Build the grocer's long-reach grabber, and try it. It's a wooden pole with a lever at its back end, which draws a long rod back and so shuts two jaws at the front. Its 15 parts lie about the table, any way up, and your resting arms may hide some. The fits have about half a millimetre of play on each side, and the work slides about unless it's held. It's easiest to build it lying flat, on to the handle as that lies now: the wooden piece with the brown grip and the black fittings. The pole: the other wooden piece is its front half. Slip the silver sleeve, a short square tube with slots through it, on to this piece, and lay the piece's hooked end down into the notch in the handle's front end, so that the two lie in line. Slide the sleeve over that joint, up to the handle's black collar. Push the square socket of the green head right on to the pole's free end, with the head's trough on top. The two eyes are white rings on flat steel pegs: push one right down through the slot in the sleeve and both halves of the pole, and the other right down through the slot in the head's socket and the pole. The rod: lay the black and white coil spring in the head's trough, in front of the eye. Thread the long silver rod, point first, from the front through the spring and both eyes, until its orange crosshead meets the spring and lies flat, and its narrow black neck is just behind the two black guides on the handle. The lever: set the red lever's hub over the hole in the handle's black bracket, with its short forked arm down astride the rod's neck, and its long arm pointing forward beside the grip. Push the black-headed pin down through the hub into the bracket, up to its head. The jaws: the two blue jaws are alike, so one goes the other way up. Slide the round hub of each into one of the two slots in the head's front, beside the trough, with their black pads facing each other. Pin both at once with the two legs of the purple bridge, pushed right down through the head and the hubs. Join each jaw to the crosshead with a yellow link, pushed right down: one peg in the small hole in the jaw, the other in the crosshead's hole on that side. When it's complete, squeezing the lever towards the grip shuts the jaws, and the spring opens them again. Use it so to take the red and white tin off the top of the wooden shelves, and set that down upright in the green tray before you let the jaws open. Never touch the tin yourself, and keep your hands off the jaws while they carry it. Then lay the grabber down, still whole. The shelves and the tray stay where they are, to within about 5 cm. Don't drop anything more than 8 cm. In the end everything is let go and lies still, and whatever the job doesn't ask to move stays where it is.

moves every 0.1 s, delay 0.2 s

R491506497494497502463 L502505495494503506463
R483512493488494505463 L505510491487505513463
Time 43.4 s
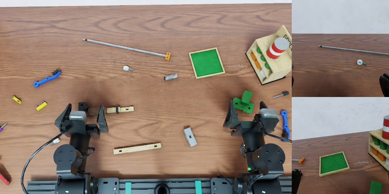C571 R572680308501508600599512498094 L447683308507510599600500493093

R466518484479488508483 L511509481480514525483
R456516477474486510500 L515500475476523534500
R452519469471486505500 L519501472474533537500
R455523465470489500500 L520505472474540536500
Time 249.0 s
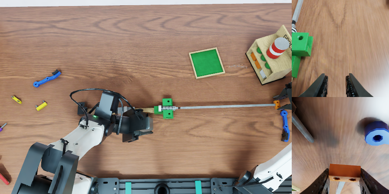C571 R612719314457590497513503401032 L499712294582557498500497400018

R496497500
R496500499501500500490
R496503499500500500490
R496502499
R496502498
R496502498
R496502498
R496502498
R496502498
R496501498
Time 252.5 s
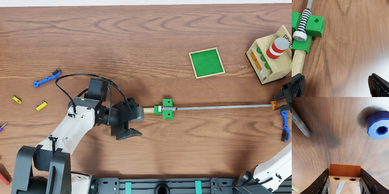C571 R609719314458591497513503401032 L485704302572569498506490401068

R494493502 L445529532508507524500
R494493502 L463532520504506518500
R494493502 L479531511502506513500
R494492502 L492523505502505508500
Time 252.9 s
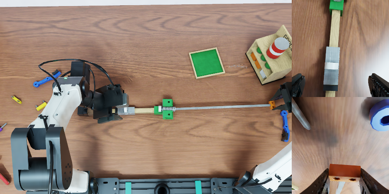C571 R607719313458591497513503401032 L468711313556583500505497400068

R494492502 L497516503502503505500
R494492502 L500510499501502503500
R495493502 L500508496499502503500
R496493502 L500508494498502502500
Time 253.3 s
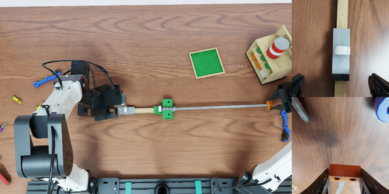C571 R605719313458591497513503401032 L466715316551586501503500400068

R497493502 L500507494
R499493502 L501507494
R500493502 L501506495
R501498501501501500490 L500506495
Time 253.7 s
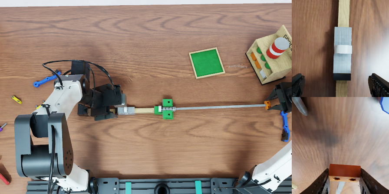C571 R603719313458591497513503401032 L466716316551586501503500400068

R500503501499501501490 L500506495
R501502501 L501506495
R501502501 L501505495
R501502501 L501506495
R501502501 L500506495
R501502501 L500505495
R501502501 L501506495
R501502501 L501506495
R501501501 L501506495
R501500501 L500505495
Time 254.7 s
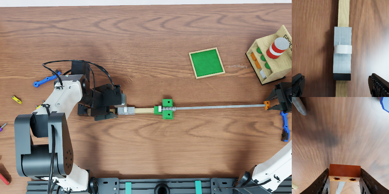C571 R603719313457590497512502401032 L466716316551586501503499400068

R502499502 L500506495
R502499502 L501506495
R502499502 L501506495
R502499502 L501505495
R502499502 L500505495
R502499502 L500506495
R501499501 L501506495
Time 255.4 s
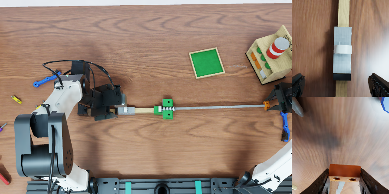C571 R603720313457590497512502401032 L466716316551586501503499400068

L501505495
L501505495
L500505495
L500505495
L501505495
L501505495
L501506495
L500506495
L500505495
L501508493499502502500
L501510490499503503500
L501511489498503503500
L501510488498503503500
L502509489498503502500
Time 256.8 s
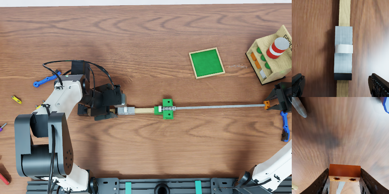C571 R603720314457590497512502401032 L466716316550586501503500400068

L502508490498503502500
L502508490498503502500
L502505493499502501500
L502502496499501500500
L502502496
L503502497
L503502497
L503502497
L502502497
L502502497
L502502497
L503502497
L503502497
L502502497
L502502497
L502502497
L502502497
L502502497
L502502497
L502502497
L502502497
L501502497
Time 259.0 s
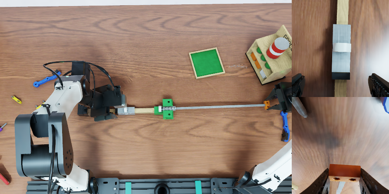C571 R603720314457590497512502401032 L466717316550587501502499400068

L501502497
L500502497
L500502497
L500502497
L500502497
L500502497
L500502498
hold
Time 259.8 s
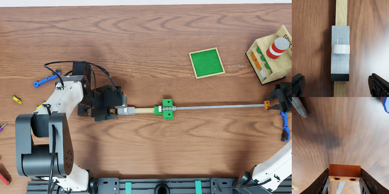C571 R603720314457590497512502401032 L466717315550587500502499400068

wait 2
L502505499
L503509499501501500500
L505513500
L505513500
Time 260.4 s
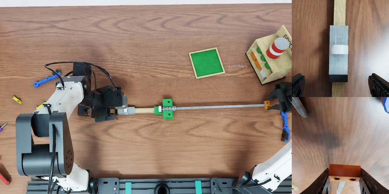C571 R603720314457590497512502401032 L467718315550587500501499400068

L504511500
L503509500
L502506500
L502506500
